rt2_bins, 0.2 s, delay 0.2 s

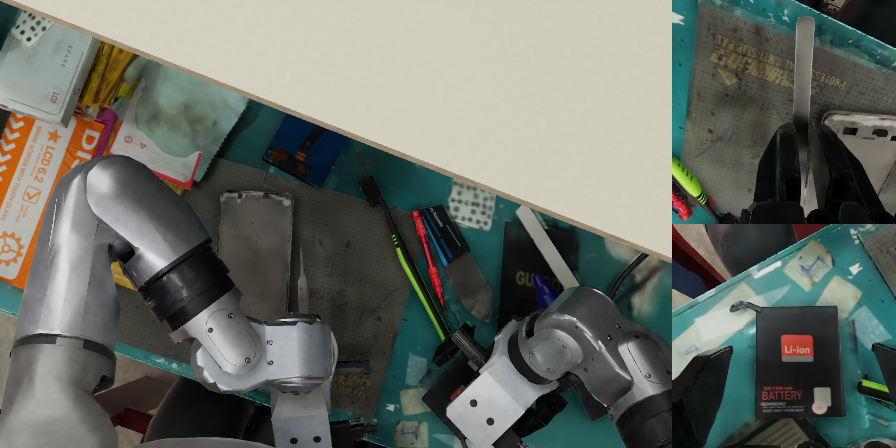R 143 -138 38, -44 22 -87, 45 89 -1, 80. L 128 22 51, 0 0 -100, -38 93 0, 8. Camera 132 -7 891, 14 5 -99, 34 -94 0

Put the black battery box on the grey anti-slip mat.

0 129 128 121 128 128 130 1 128 128 128 128 128 128 255
